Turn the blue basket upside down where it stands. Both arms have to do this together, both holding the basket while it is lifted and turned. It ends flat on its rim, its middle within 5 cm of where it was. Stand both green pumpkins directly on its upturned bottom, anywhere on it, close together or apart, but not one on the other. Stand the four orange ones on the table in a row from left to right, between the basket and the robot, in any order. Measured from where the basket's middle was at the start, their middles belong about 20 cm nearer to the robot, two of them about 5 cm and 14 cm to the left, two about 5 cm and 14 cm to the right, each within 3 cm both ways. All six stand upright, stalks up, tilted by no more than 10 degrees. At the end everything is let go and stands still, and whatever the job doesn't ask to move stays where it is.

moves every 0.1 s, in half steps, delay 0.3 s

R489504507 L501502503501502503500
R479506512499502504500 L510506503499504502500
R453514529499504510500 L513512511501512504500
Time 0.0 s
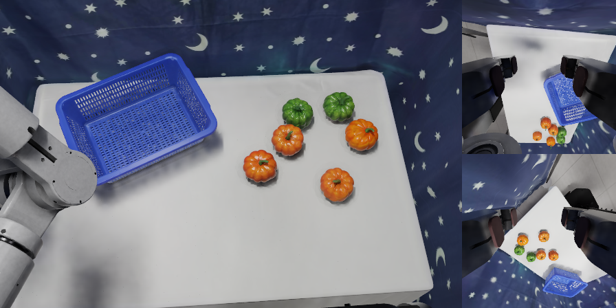C566 R612677310499600500434499425101e571539247 L389700318500600501491499600102e434655303

R429524544498506512500 L516516516504518508500
R409530554497506516500 L518520521505522510500e517542474
R398532559498506518500 L522524524506524513500e512550470
R395534562498508518500 L520526523506524515500
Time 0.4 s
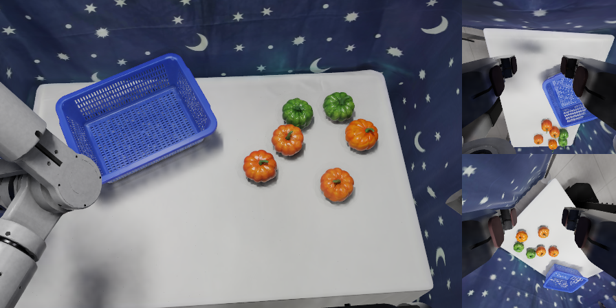C566 R603680316493600500433495426101e572539252 L390701321496600504498496600102e436658301

R395536562498508518500e528504562 L520526523506524513500
R395536562498506518500e536504562 L522526524504526512500e509548467
R392534561498506520500 L520526523504526512500e496552467
R392534561496508520500 L517526520506524515500
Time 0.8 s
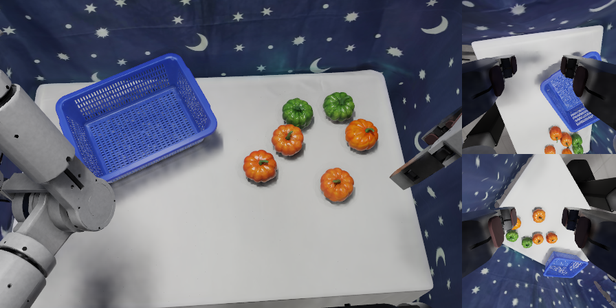C566 R581687330480598500430486430101e573541264 L392705328486598512517491598102e440667295

R395536562496508518500 L518526521506524515500
R395536562498506518500e526524569 L522526522504526512500e488550465
R394536560498506518500e529526571 L520526521504524512500e475554469
R392534561498508520500 L512526521506524515500
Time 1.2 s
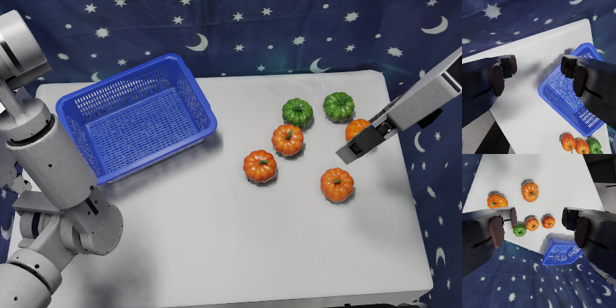C566 R558694344467594500429475434101e578544278 L394709334478595520536488593102e441676287

R393536562496508518500 L518528523506524513500
R395536562496508518500 L521530520504524512500e475550460
R393536562498508518500 L519530519504526512500e462550462
R394536560498508518500e509558568 L512528521506524515500
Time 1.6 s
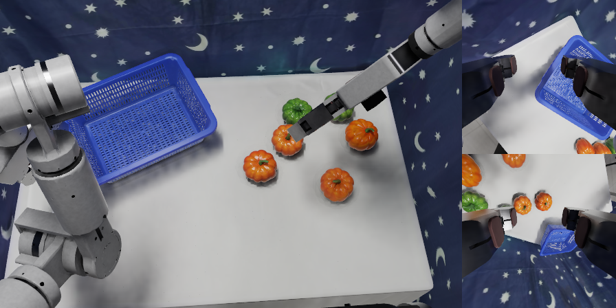C566 R536700358455589502430465438101e581552292 L397713341473591530553488584102e439686280

R394536560498506520500e511564569 L517528520506524515500
R395536562498506520500 L518530521504524514500
R397538563496508518500 L517530520504524512500e476538450
R406534555497508516500 L516528516504522512500
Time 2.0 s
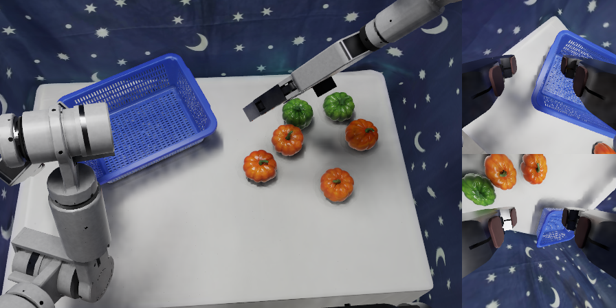C566 R513707371443582504432455442101e580564305 L400717347470586541569490571102e434695271

R415532546498506514500 L513526513503518511500
R444522530497504510500 L511520506500512506500
R467514517498502506500e506532521 L506516500499508502500
R487508506e511514512 L505510497e510504482
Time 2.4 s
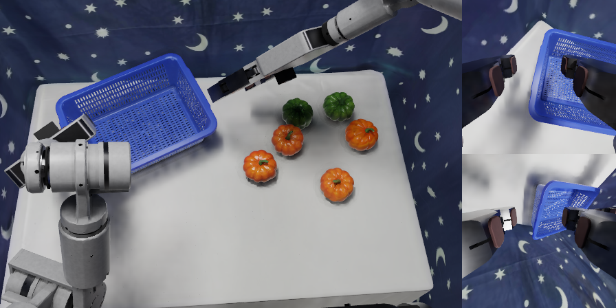C566 R494713384434575506435447446101e579577315 L403721353469581550581495559102e431702262

R493500502 L504508493e514500488
L509510492
L506508494
L504508493
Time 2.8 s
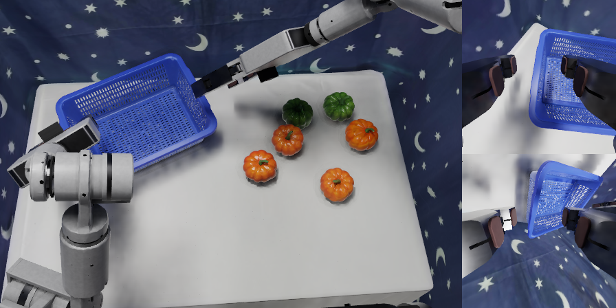C566 R488715386432573506436445446101e579582318 L403721354470580552583496555102e430703259

L504508493
L504506495
L503502497
hold
hold
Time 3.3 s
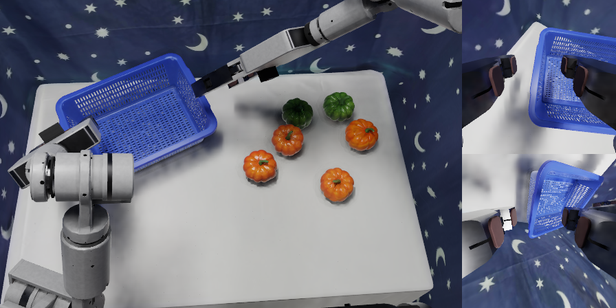C566 R488715386432573506436445446101e579583318 L403722354470580551583496555102e430703258

hold
R496508501 L499506504
R491514501 L498510506
R482522503 L497516510
R475530505 L495520515
R474536502 L495522515
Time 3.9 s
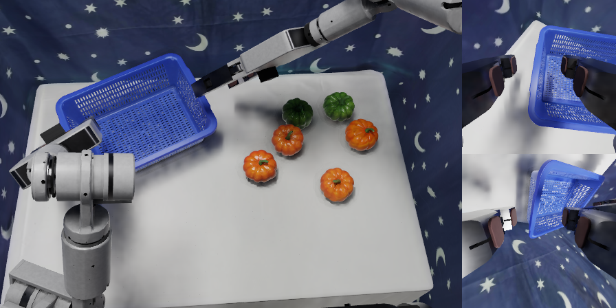C566 R488717387432573507436444447101e578585319 L403724354470581551583496555102e430704257

R473536504 L495522515e508504484
R471536505 L495524515e510504482
R471538505e494540513 L497528516
R471542505e494544513 L498528518
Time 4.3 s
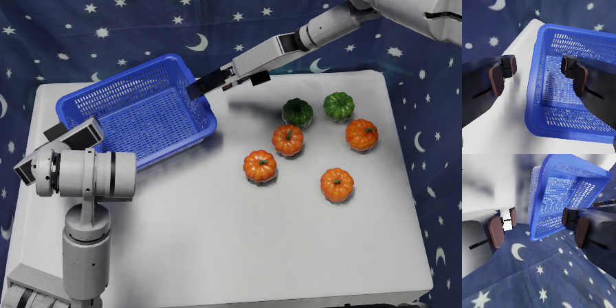C566 R482723388431572507436444447101e576591321 L402728358470581551583496555102e429705256

R467542506 L498530520
R470546509 L497530522
R468546506 L497530522
R475536505 L497524516e510500489
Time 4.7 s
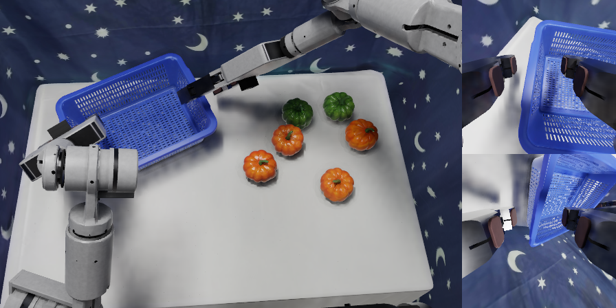C566 R477731390431572507436444447101e573599323 L402733362471581551584496555102e429705254

R483526501 L499516510e514498490
R491514501 L503510503
R498506499
hold
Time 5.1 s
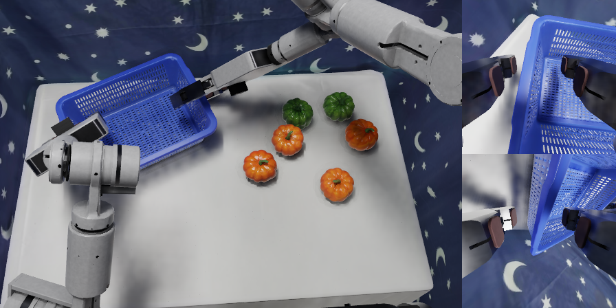C566 R472738391431573507436444447101e570608323 L401738365470581551583496555102e429706252

hold
hold
R500498500500500500460 L500498500500500500460
R500498500500500500460 L500498500500500500460
R500498500500500500460 L500498500500500500460
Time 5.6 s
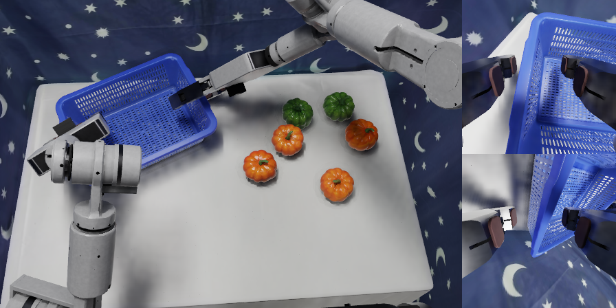C566 R472739392431573507436444447074e570610323 L401738365470581551583496555077e430706252

R500498500500500500460 L500498500500500500460
R500500500500500500496 L500500500500500500491
R500500500 L500500500500500500495
R504512501 L500510500
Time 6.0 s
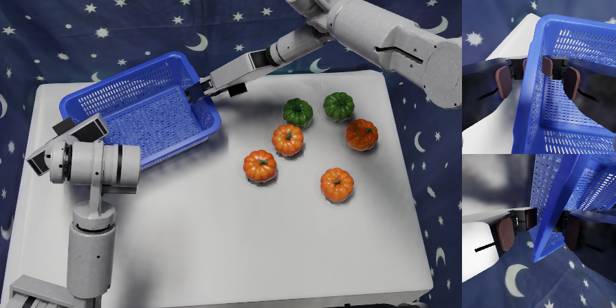C566 R472740391432573507436445447007e570610323 L401738366470580551583495556010e430706252

R499514502 L501530492496500499507
R500512500500500500506 L499518496
R501504498
hold
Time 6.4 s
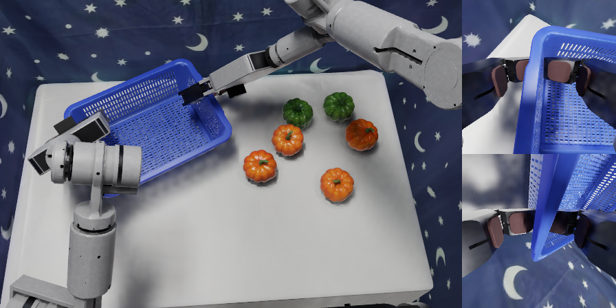C566 R472741391432573507436444447004e570610323 L401740366471581551583495555005e430706251

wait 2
R500490494500504500500 L497490501500504500500
R502480488498508499500 L494482504498508499500
R502462461491514495500 L489466503492516498500
R504446444485520493500 L487454502487522494500e510464577
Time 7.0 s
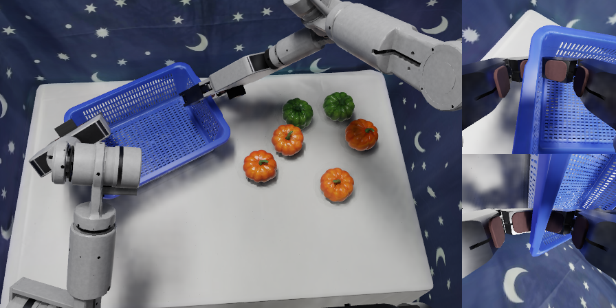C566 R472741390432573508435444449003e569606322 L401740366472581551584495553005e429705254

R502442425480528491500 L484454499480526491500e511446602
R502450410474532489500 L489466494475530487500
R501464399468534489500e471414440 L493478496468534489500
R499476392465534491500e478432446 L492490493463536492500e476416612
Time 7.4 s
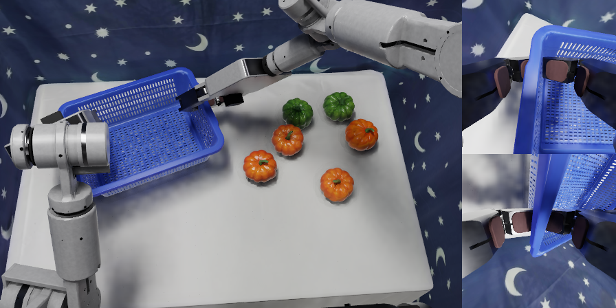C566 R473733379436577509426442466003e566592316 L399733365482587546591497541004e428699266

R498480386460536493500 L499496489460538493500e488410599
R501484387457536496500 L514502483458536495500
R504492392458534499500e511470487 L518508478456534498500
R505494394458532501500 L521510475455534502500
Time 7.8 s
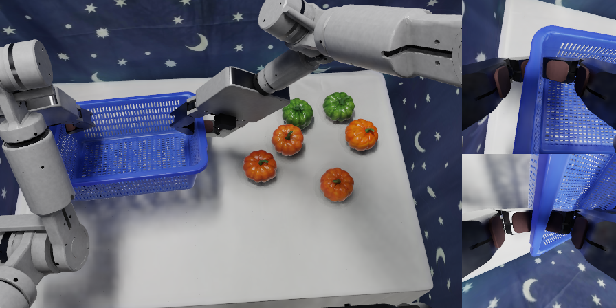C566 R473727356443582503418443503003e562577306 L398732362498597522599499516004e423684288

R505498401458528505500 L525514468458530505500e518420548
R510504413460524506500 L526516464460524506500e526424536
R511518428464516507500e553526555 L526528460464516507500
R511530440468510508500e560546568 L519536456468512506500
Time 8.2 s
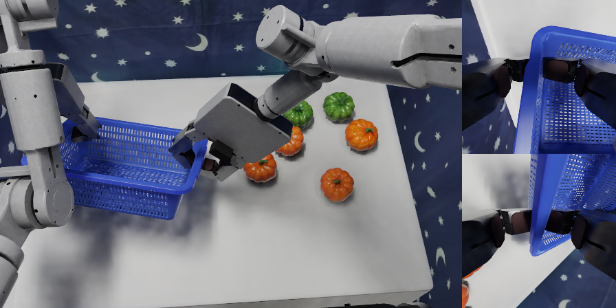C566 R473726331441580489425451544003e565573306 L403736355497599486599501489004e421667302

R510536457474506508500 L512542462475506505500
R507540471479502506500 L506544468482502505500e510468509
R508534501486500504500 L506534494493500502500e513478504
R510526522489500503500 L514526515503500499500
